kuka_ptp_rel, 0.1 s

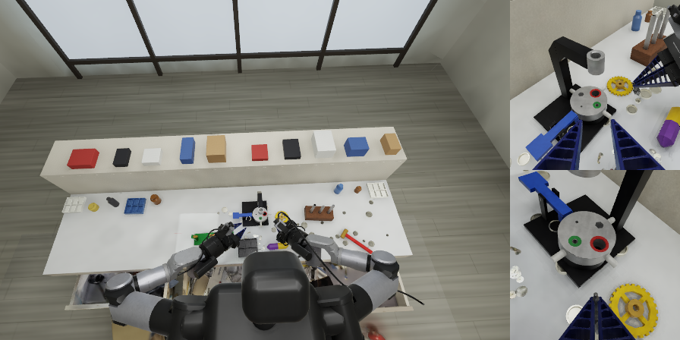R joints -36 -63 68 -118 0 33 -43, 395 -107 85, 62 49 -61, 72 -66 20, 5. L joints -25 72 -58 -129 -21 19 16, 361 65 187, 61 -70 -38, -76 -65 0, 30. Camera 31 19 1317, 49 -2 -87, -5 -100 0

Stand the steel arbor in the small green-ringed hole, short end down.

R: PTP_REL {A1 4.22, A2 2.43, A3 -3.30, A4 0.40, A5 4.68, A6 -1.48, A7 2.45}
R: GRIP(0.0)
L: GRIP(29.8)
